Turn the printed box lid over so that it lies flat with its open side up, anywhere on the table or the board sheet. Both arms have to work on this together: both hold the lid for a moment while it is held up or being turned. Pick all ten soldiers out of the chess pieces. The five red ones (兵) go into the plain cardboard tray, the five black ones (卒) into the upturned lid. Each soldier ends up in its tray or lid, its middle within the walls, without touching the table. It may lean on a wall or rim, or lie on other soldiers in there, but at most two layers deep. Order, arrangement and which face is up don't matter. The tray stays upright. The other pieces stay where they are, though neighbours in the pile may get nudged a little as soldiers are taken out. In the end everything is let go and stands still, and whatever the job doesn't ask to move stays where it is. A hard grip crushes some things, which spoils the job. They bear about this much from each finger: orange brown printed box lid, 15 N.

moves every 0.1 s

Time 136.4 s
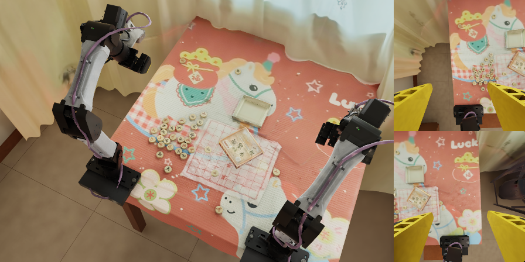C559 R605730381517590540589504454094 L447731456520589541590500456095

R493506508501499506460 L510502500508507503460
R486511516501497511460 L519503500516513505460
R480519524501495517460 L532509488522522507460
R475525530500494521460 L538508480526526508460
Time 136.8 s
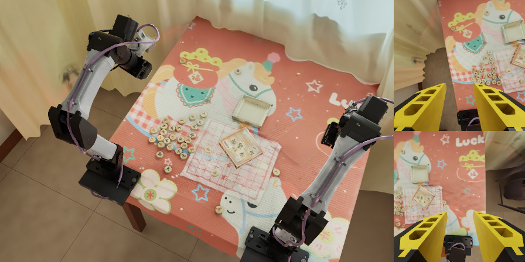C559 R602733385508591540590511457035 L454737452523586546580510441037

R472530534500494523460 L545509476529530508460
R470532537500493524475 L548510477529531507474
R468534538500493525492 L553513478530531506491
R467536538500493525500 L556513479530531505500
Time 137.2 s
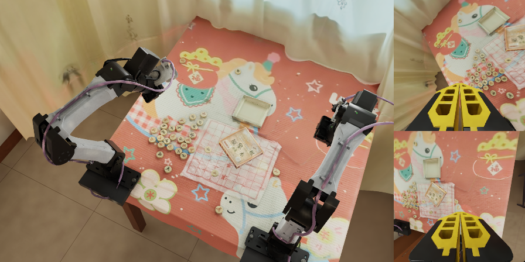C559 R595744396485592537588529463000 L471745439537577553550532419000

R465538536500494524500 L560514478530532504500
R464538535500494524500 L562514478530532503500
R464538534501495523500 L565517477530532502500
R465538534501495522500 L567519477529532501500
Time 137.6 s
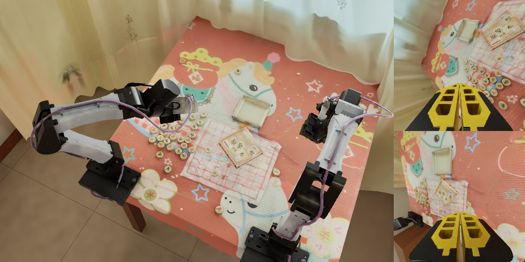C559 R586756405467588534584544467000 L487755429551568552516552416000

R464539532500495521500 L568522478528532501500
R464539531500495521500 L568523478528532500500
R465539528499495520500 L567525477526531500500
R466538525499496520500 L566528476525531501500
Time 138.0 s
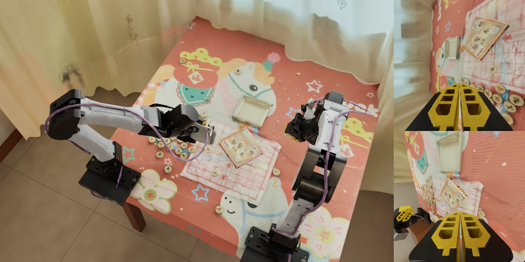C559 R575772415449581529576559471000 L509771419564563545477571433000

R468534522498496519500 L561527478523529501500
R470531519498496518500 L556527479521528501500
R473527514497497515500 L547523481516523501500
R476524511497497513500 L540522482512520501500
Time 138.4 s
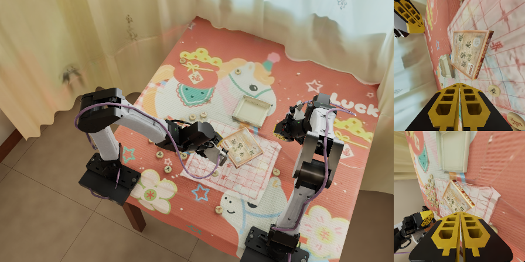C559 R569782421439575525570566472000 L522784414568562540457577453000

R482515505497498510500 L529507488507513498500
R488507501498499508500 L522493493504508495500
R492501498498500507500 L518483496502504493500
R493499498498500506500 L516483497501503493500
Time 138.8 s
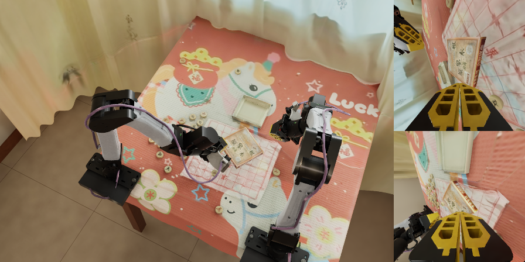C559 R566786423435572524567569473000 L526789412570561537451578463000

R493500497498500506500 L513487497500502495500
R493500496498500506500 L510489497500502496500
R494501496498500505500 L508491498500502497500
R496502496497500503500 L505495498
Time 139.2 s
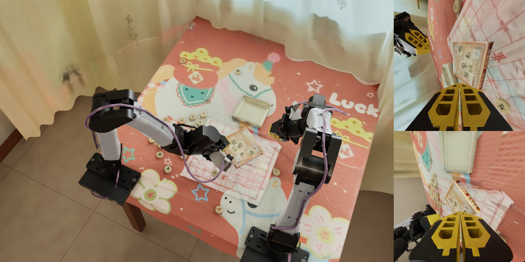C559 R565785424433570524565571474000 L529787412573559536453580464000

R497502496497500502500 L502498499
R498502496
R499501498
hold
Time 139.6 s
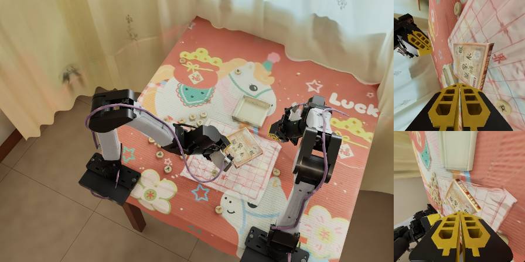C559 R564786423432569523564572472000 L529786411573559535453580464000

hold
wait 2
R499507508501501499500 L501508495498502501500
R499514517502502499500 L502515491497505503500
R496523525503502499500 L499527491497505507500
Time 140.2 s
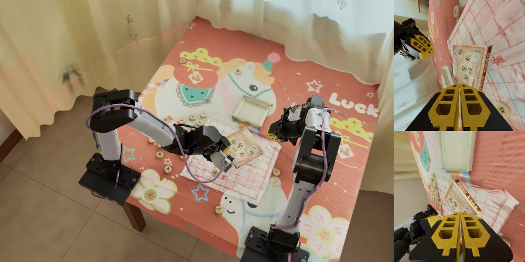C559 R563789424432569522563572470000 L530788410573560533451579464000

R495528530504502499500 L496537493497504510500
R494529529505501498500 L493538496498502511500
R494528527505501498500 L492535497499501510500
R494525517504501498500 L493527499499501508500
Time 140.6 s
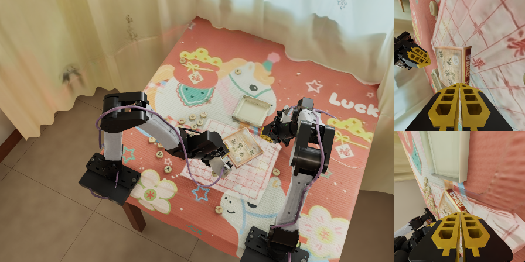C559 R560800429431569521563572469000 L528799409567568530442573463000

R493523507503500498500 L494522499500500506500
R496514503503500498500 L496514499500500504500
R499508504503500498500 L497509500
R503502507503501498500 L497506500
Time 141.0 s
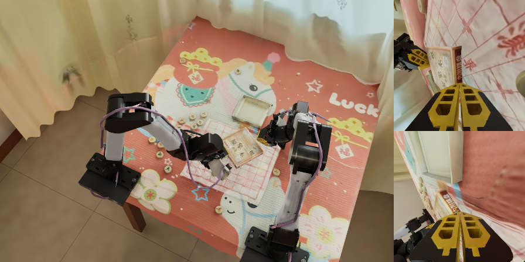C559 R558804429431569521562572469000 L527802409565570529440571463000

R503501507503501498500 L497505500
R503501505503501498500 L497505500
R503501504 L497505500
R503501503 L497505500
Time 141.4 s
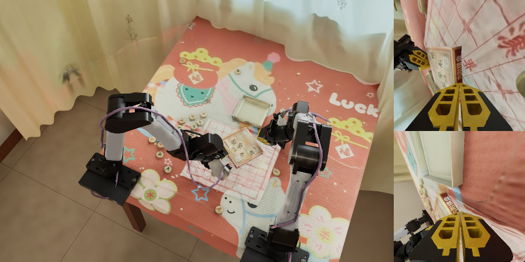C559 R558804430431569523562572470000 L527802409565570529440571464000

R503500503 L497505500
R502500502 L498504500
R502500501 L498503500
L498502500
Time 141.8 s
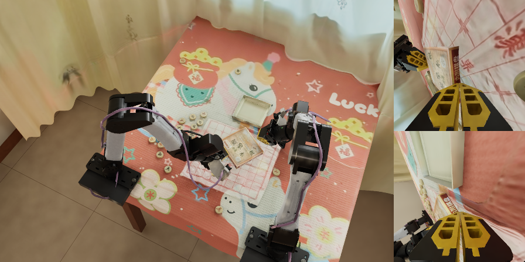C559 R558804430432569523563572470000 L527803409565571529439571464000

hold
hold
hold
hold
R496499498 L502501501501498502500
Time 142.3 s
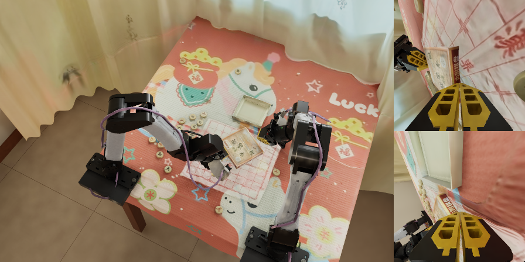C559 R558805430432570523563571470000 L527803409565571529439571464000

R492499497 L505501503503496503500
R491498496 L507500505503496502500
R492495498 L507498508503496501500
R495493499 L507488509504496497500
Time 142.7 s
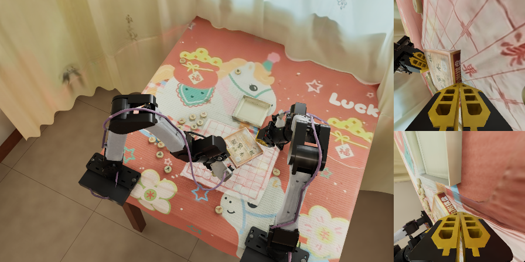C559 R557806429432570523563571470000 L529803408564571531439571464000

R497493499 L508480509505497494500
R498493500501499500500 L511471509506497489500
R499493500 L514463510508498485500
R500493500 L518452510511498478500
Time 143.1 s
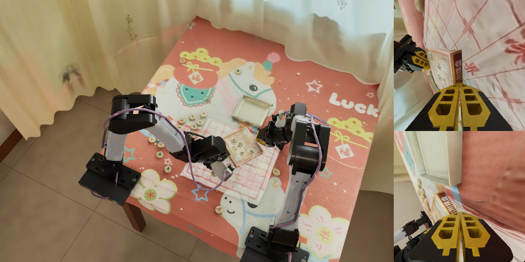C559 R557806429433570524563571470000 L529802409565568533441573467000

R501493501 L522442512512498472500
R503493502 L524440512513497469514
R503493503 L523442513513497468512
R500494500499498502500 L519452514513497471523
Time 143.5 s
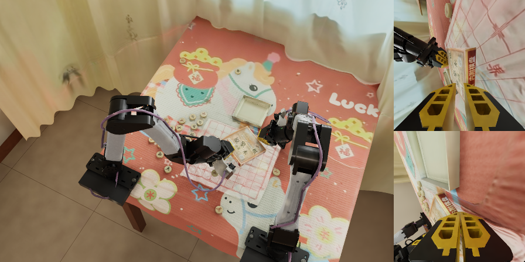C559 R559805430434571524564570469000 L534792410578549539458587475015

R498495499499497502500 L514466513512497476514
R500495503501498502500 L508484511510498486510
R502496506502498502500 L504495511508498493500
R502497506502498502500 L506484511505498495524
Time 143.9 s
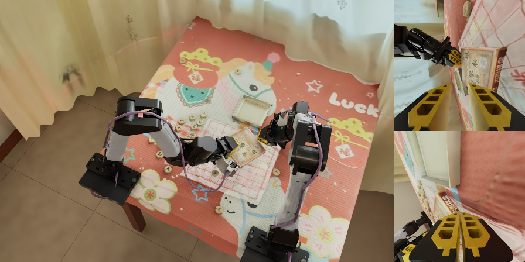C559 R559805430434571523564570469000 L537789411584536541469593482033

R501497505502498502500 L509473513504497495523
R500499504 L509473513502497496532
R499500503 L509472512501497497521
R499500503 L507473511500497498515
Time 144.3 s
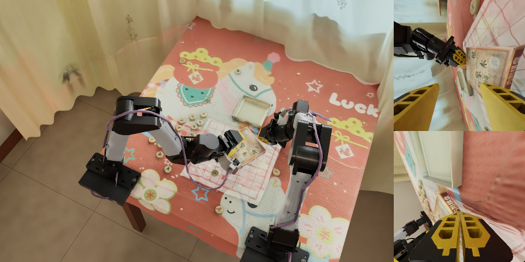C559 R559804430434571523564570470000 L538786413584534542470594483070

R499500503 L507476510
R499500503 L505481509
L503485508
L501487507
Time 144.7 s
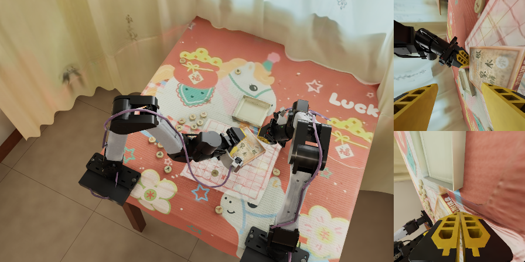C559 R558804431432570523564571471000 L540784413583535543469594483074

L502486507499498497500
L502484507499498497500
L503485506499499496500
L503489503499499497500
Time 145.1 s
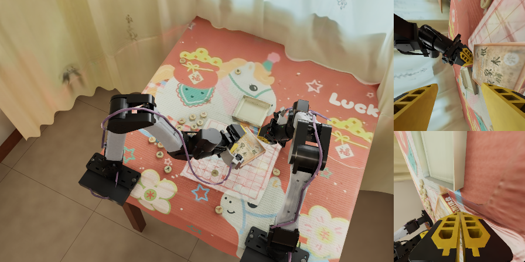C559 R558804431432569523563572471000 L540781415583534544471594483074

L501496500
hold
hold
hold
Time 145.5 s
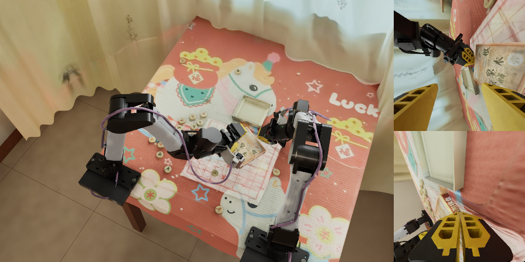C559 R558804431432569523563572471000 L540780415583533544472594482074

hold
L486517490491498511460
L472534482481496523460
L474525479479496522460
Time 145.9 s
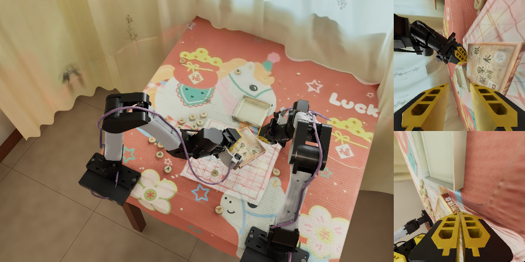C559 R558804431432569523563572471000 L537783414578545543464589472031

L481512477481497517465
L487510483487498512475
L489512489493499509500
L491514494496500507500
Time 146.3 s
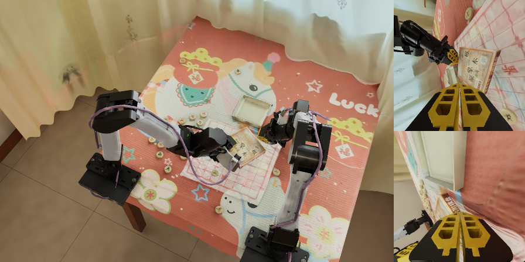C559 R558804431432569523563572471000 L534783410573556539458582461000

L493511496498500505500
L496508496499501503500
L498506497
L498504497
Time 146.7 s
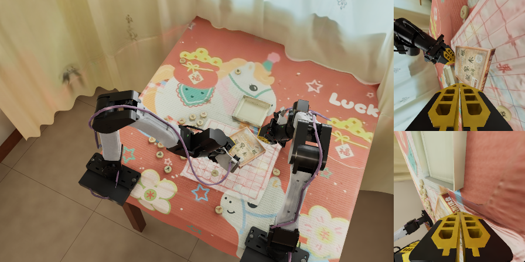C559 R558804431432569523563572471000 L533785409571559538456580460000

L499504498
L499504499
L499503500
L499503500
L499503500
L499503500
L499503500
L499503500
L499503500
L499503500
L499503500
L499502500
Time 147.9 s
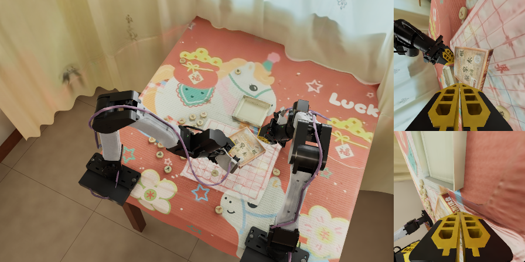C559 R558804431432569523563572471000 L533785409571559538455580460000

hold
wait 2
L499510499500501503500
L499520499500502506500
L496530499500501509500
